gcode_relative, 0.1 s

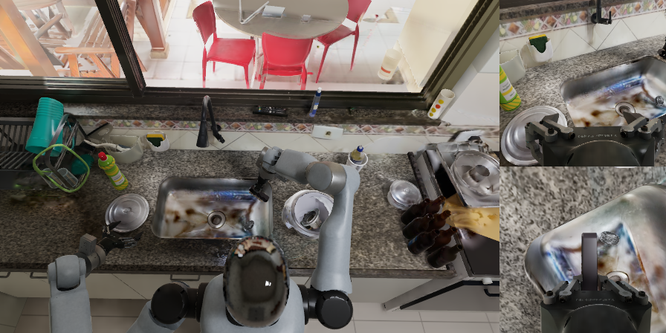R 545 -21 223, 3 22 -97, -90 43 7, 23. L 301 461 373, 76 -30 -58, -38 -92 -3, 102. Camera -157 19 1479, 56 -1 -83, 1 -100 2

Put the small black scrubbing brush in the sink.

T1 G91 G1 X1.5 Y4.4 Z-13.6 A0.0 B-0.5 C0.4 S0.3
